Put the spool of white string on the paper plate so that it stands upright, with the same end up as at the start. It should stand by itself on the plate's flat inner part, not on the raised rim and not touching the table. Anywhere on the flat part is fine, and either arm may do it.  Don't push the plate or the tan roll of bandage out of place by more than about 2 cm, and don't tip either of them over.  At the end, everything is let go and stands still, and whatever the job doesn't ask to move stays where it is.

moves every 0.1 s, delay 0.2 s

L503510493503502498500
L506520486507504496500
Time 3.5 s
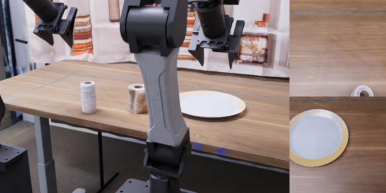C520 R552561487532570564590498456073 L438557540533566567590501456074

L509532479509506494500
L512538477509507494500
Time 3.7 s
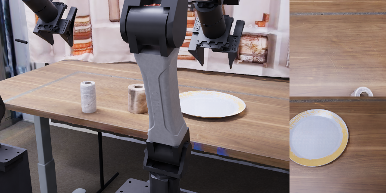C520 R552561487532570564590498456073 L438558539534563570590501455074

L515537482511507493500
L516534485512507492500
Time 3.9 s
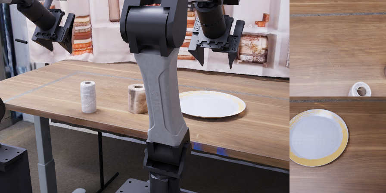C520 R552561487532570564590498456073 L439564533538559571588501452074

L513522492509505494500
L512518495509504494500
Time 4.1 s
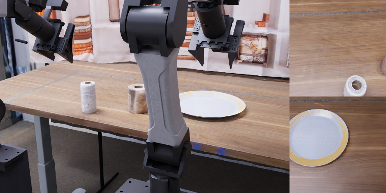C520 R552561487532570564590498456073 L441570530543554572586501449074

L512517497509504494500
L510524493508504494500
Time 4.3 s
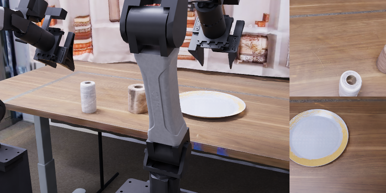C520 R552561487532570564590498456073 L442572529546550574585501447074

L507521494504503496500
L506517497504502497500
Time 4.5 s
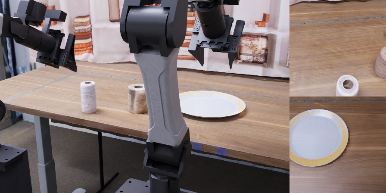C520 R552561487533570564590498456073 L444576527549545575583501445074

L506514499504502497500
L506518497503503497500
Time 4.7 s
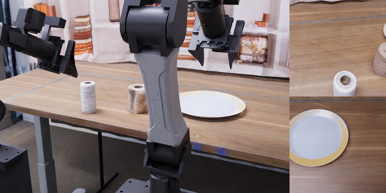C520 R552561487533570564590498456073 L444577527550542576583501444074

L504520496502502498500
L504519496502503499500
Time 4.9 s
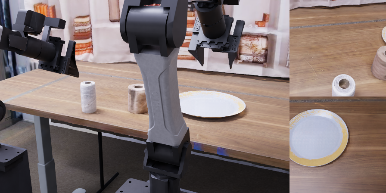C520 R552561487533570564590498456073 L445578527552539576583501444074

L505518495502503499500
L504518495501503499500
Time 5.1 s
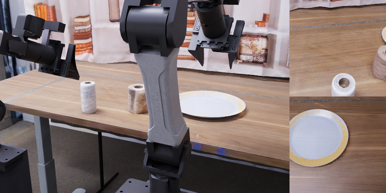C520 R552561487533570564590498456073 L445580527552537577582501443074

L504518495500503499500
L502516495
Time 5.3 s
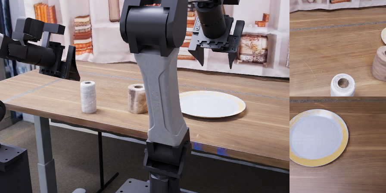C520 R552561487533570564590498456073 L446581527553535577582501443074

L502515495498503501500
L502515494498503502500
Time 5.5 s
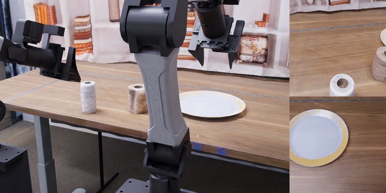C520 R552561487533570564590498456073 L446581528554533578582501443074

L501517493497503502500
L501518493496502502500
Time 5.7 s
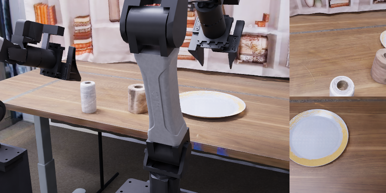C520 R552561487533570564590498456073 L446580528554532578582501443074

L501519492496502503500
L500519492496502503500
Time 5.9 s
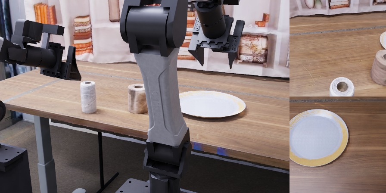C520 R552561487533570564590498456073 L446580528554531578582501443074

L500519493496502503500
L499519493496502503500
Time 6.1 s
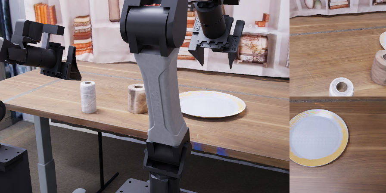C520 R552561487533570564590498456073 L447580528555531578582501442074

L499519493496502503500
L499519493496502503500
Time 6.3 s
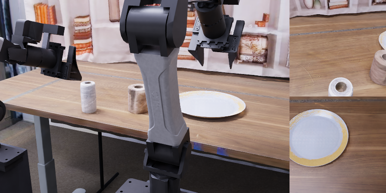C520 R552561487533570564590498456073 L447580528555531578582501442074

L499519493496502503500
L499519493496502503500
L499517494496502503500
L500511496497502502500
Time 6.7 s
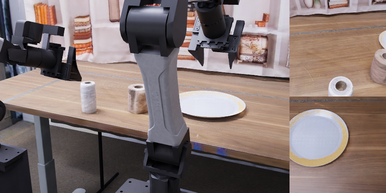C520 R552561487533570564590498456073 L446582527554532577582501442074

L501507498
L500505498
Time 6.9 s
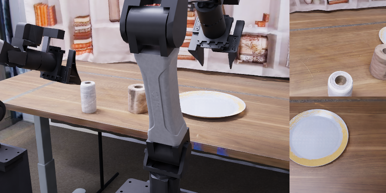C520 R552561487533570564590498456073 L446583527555534577581501442074

L500505499
L500505499
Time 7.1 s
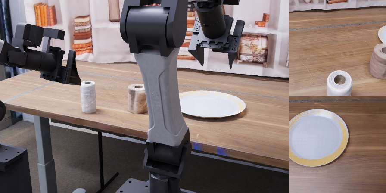C520 R552561487533570564590498456073 L447584526555534576581501441074

L500505499
L499505499
L500505499
L500505499
L499505499
L499505499
L507506508
L514508516
L521511525
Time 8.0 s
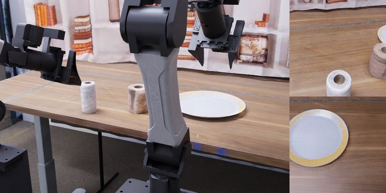C520 R552561487533570564590498456073 L447584527555534576581501441074

L526506531
L528497537506499496500
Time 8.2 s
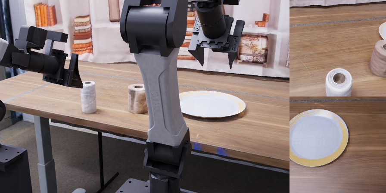C520 R552561487533570564590498456073 L449591528554541573581500441074

L530492541509499494500
L528494540509499494500
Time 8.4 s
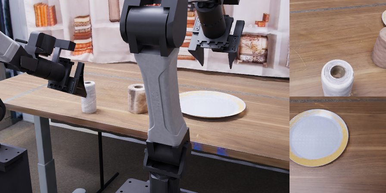C520 R552561487533570564590498456073 L452596532554544572580500440074

L527498538508499494500
L523495533508499495500
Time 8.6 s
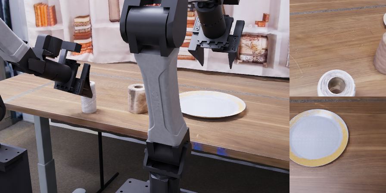C520 R552561487533570564590498456073 L455599536554543572580500440074

L520493529508499495500
L515487522507498495460
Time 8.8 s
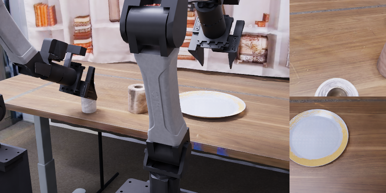C520 R552561487533570564590498456073 L458602540554542573580500440074

L511486517506499496460
L508486512505499497460
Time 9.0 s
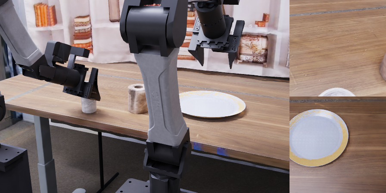C520 R552561487533570564590498456073 L460602543555540573580501440060

L507488511504499498460
L506488511504498498460
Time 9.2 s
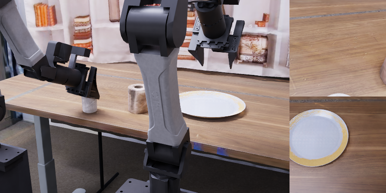C520 R552561487533570564590498456073 L460602543555539574580501440048

L506488511504498498460
L506477511504499498490
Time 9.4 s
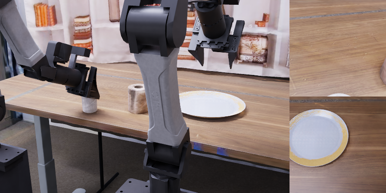C520 R552561487533570564590498456073 L460602543555539574580501440048

L506467511504499497490
L506455510504499498490
L505447509504498498490
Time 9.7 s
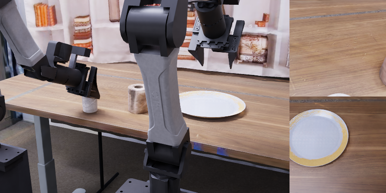C520 R552561487533570564590498456073 L461600544555539574580501440048

L504445507502498499490
L503451504
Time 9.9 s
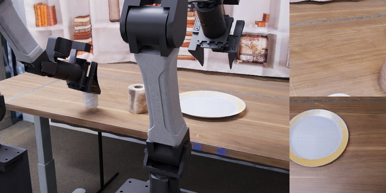C520 R552561487533570564590498456073 L462593545556536575580501440048

L501457501
L499461499497498502490
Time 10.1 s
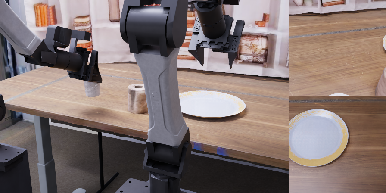C520 R552561487533570564590498456073 L463584546557533575580501439048

L500461498497498502490
L500458499498498502490
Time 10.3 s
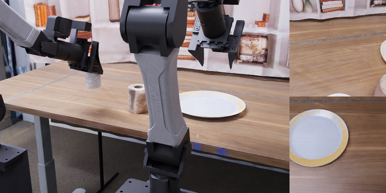C520 R552561487533570564590498456073 L464578546557533575579501439048

L503457499499498502490
L504456499499497501490
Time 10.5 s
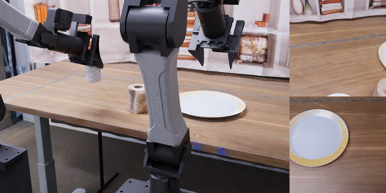C520 R552561487533570564590498456073 L465573546558534574579501439048

L501468499499497501490
L497480499499496501490
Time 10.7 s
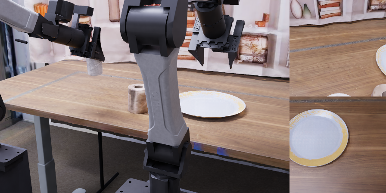C520 R552561487533570564590498456073 L466567546558534574578501438048

L494490499498496501490
L494492499499496501490
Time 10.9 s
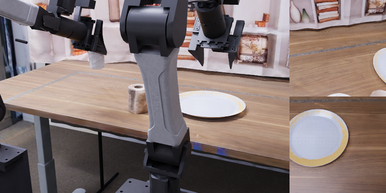C520 R552561487533570564590498456073 L467564546558534574578501438048

L496488500500496500490
L497486502501496499490
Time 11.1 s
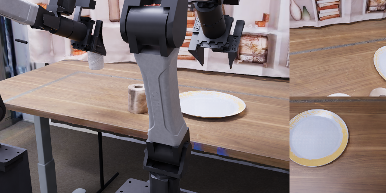C520 R552561487533570564590498456073 L467565546557537573578501438048

L497485502501497498490
L497484502502497498490
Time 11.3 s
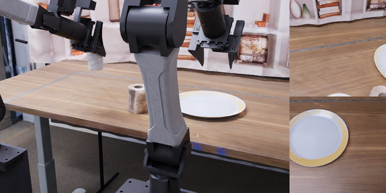C520 R552561487533570564590498456073 L467566545557537573579502438048

L497484502502497498490
L497484502502497498490
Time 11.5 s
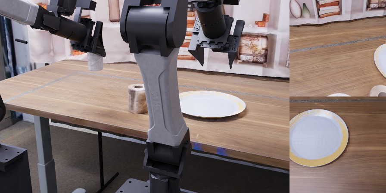C520 R552561487533570564590498456073 L466566545557537573579502438048

L497484502502497498490
L497484502502497498490
L498485503502497498490
L499487503501497498490
L499492502
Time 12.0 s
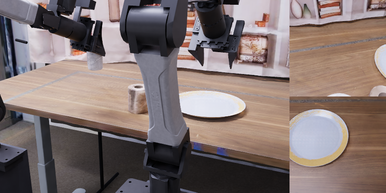C520 R552561487533570564590498456073 L466564546556536574579502439048

L499498500
hold
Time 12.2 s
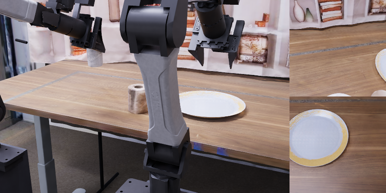C520 R552561487533570564590498456073 L466562546556535575580501440048

hold
hold
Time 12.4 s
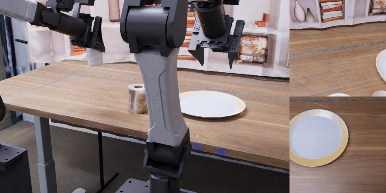C520 R552561487533570564590498456073 L466562546555535575580501440048

hold
L512498500
L525498501500501500490
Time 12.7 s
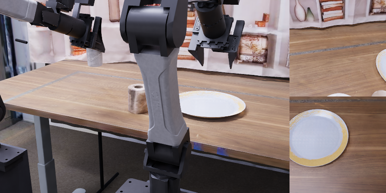C520 R552561487533570564590498456073 L466562546555536575580501441048

L538498502
L543505506
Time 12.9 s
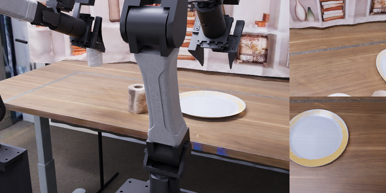C520 R552561487533570564590498456073 L468560545556535575580501440048

L543511507498500502490
L542512508
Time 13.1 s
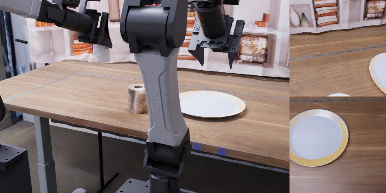C520 R552561487533570564590498456073 L476559545558534574579501438048

L542509509
L543508508
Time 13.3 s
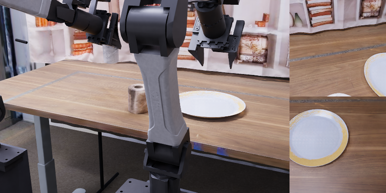C520 R552561487533570564590498456073 L483560545558535573578501437048

L543509508500499500490
L543511507
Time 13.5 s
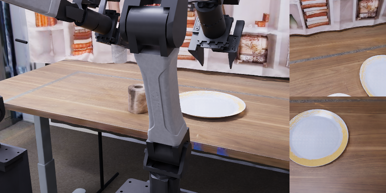C520 R552561487533570564590498456073 L490559546559535573578501437048

L542512507
L544512508
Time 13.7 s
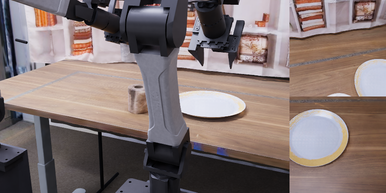C520 R552561487533570564590498456073 L497559546559534573577501437048

L544512507499499502490
L543515506498500503490
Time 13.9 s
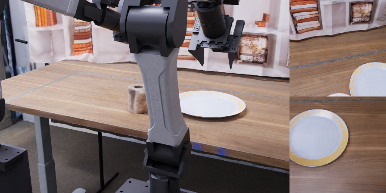C520 R552561487533570564590498456073 L504558547560533573577501437048

L542519505498500504490
L541522505497500504490
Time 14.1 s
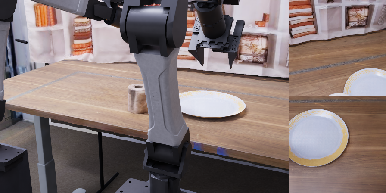C520 R552561487533570564590498456073 L512556547560531573577500436048

L542524504497500505490
L542525504497500505490
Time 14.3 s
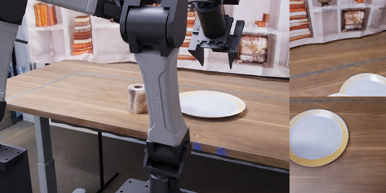C520 R552561487533570564590498456073 L519556548561531573577500436048

L542525504497500505490
L541526503497500505490
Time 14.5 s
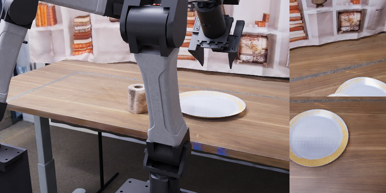C520 R552561487533570564590498456073 L526555549562531572576500435048

L541530503497500506490
L540535503497500506490
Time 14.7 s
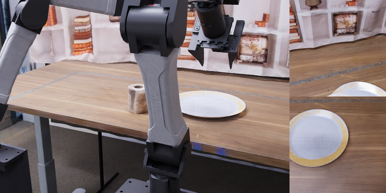C520 R552561487533570564590498456073 L534555549562530572576499435048

L537545502497500507490
L534554502496500508490
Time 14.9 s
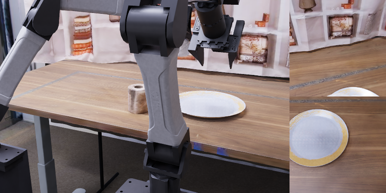C520 R552561487533570564590498456073 L541554549563529572575499434048

L528564502496500508490
L524569502496500507490
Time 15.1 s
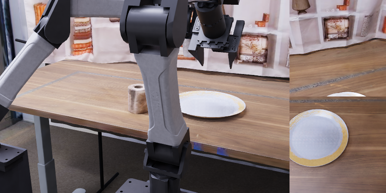C520 R552561487533570564590498456073 L547557550563529572575499434048

L517573502497500507490
L516570503498501505490
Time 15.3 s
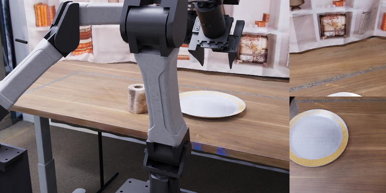C520 R552561487533570564590498456073 L551564550563532571575500434048

L514566503
L514564503
